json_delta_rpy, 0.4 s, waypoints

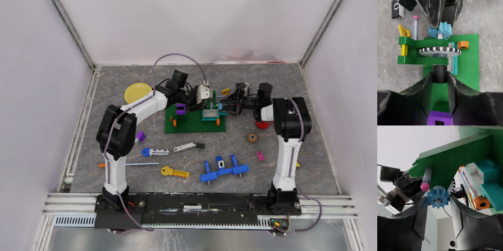R 417 -114 103, 20 98 -7, -30 -1 -95, 40. L 408 -25 112, 16 -81 -57, -98 -5 -21, 24. Camera -160 0 962, 48 4 -88, 2 -100 -3

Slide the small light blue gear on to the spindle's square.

{"right": {"position": {"x": -1.1, "y": 4.3, "z": -1.0}, "rotation": {"roll": 0.1, "pitch": 0.4, "yaw": -0.3}, "grip": 0.00}, "left": {"position": {"x": 0.0, "y": 0.1, "z": 0.2}, "grip": 0.16}}
